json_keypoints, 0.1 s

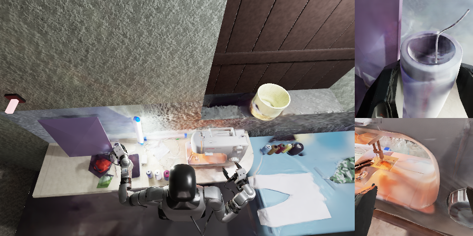R 170 -280 205, 89 38 -26, 38 -92 -4, 80. L 317 429 127, 78 56 -27, 58 -81 -1, 44. Camera -91 40 1217, 50 -1 -86, 0 -100 1
{"right": {"points": [63.6, -325.5, 236.7, 151.3, -234.4, 206.9, 189.2, -326.6, 203.3]}, "left": {"points": [223.5, 362.0, 159.1, 335.9, 403.4, 126.4, 299.0, 455.2, 127.1]}}

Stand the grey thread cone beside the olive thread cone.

{"right": {"points": [63.7, -325.7, 236.5, 151.2, -234.3, 206.9, 189.3, -326.5, 203.3]}, "left": {"points": [224.6, 362.1, 165.4, 324.3, 422.0, 134.2, 312.5, 438.2, 134.2]}}
